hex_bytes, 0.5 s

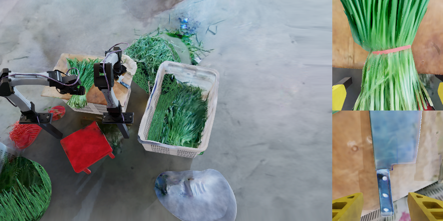R -337 1261 905, -6 100 5, 66 0 75, 47. L -614 1223 757, 1 94 34, 100 2 -6, 94. Camera 1703, 0 89 45, 100 0 0

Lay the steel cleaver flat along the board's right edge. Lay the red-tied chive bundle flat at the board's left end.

76D7CAA1C80480F7E080783F81FAC07F87F4807000
